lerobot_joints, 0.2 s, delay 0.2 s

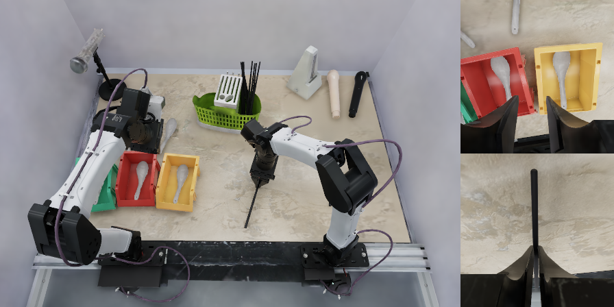R joints 37 106 70 -53 -1 55, 230 -86 43, 0 1 -100, -30 -95 -1, 6. L joints -12 76 70 -57 -1 -2, 281 246 189, 44 -9 -89, -18 -98 1, 30. Camera -152 11 975, 47 0 -88, 1 -100 0
{"right_j1.pos": 36.6, "right_j2.pos": 106.0, "right_j3.pos": 70.3, "right_j4.pos": -53.1, "right_j5.pos": -0.5, "right_j6.pos": 54.9, "right_grip.pos": 6, "left_j1.pos": -12.2, "left_j2.pos": 76.2, "left_j3.pos": 69.8, "left_j4.pos": -56.9, "left_j5.pos": -0.8, "left_j6.pos": -2.5, "left_grip.pos": 35}

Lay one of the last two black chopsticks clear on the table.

{"right_j1.pos": 37.8, "right_j2.pos": 108.5, "right_j3.pos": 69.4, "right_j4.pos": -50.1, "right_j5.pos": -0.1, "right_j6.pos": 58.7, "right_grip.pos": 0, "left_j1.pos": -12.2, "left_j2.pos": 76.2, "left_j3.pos": 69.8, "left_j4.pos": -56.9, "left_j5.pos": -0.8, "left_j6.pos": -2.5, "left_grip.pos": 36}
